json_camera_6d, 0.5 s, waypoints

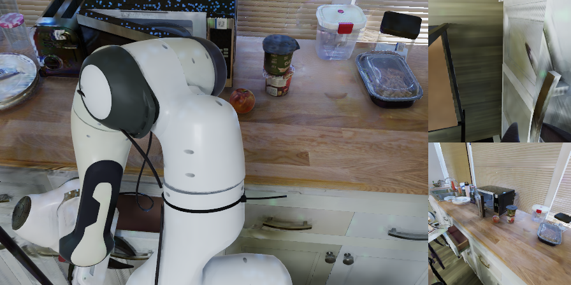R -217 298 1071, 47 48 74, 9 -86 50, 24. Camera 833, 0 -69 -72
{"arm": {"position": [-0.217, 0.298, 1.071], "rotation": [-0.876, 0.172, 0.450, 0.088, -0.861, 0.501], "gripper": 0.024}}

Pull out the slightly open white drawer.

{"arm": {"position": [-0.220, 0.322, 1.024], "rotation": [-0.882, 0.205, 0.424, 0.094, -0.806, 0.585], "gripper": 0.023}}
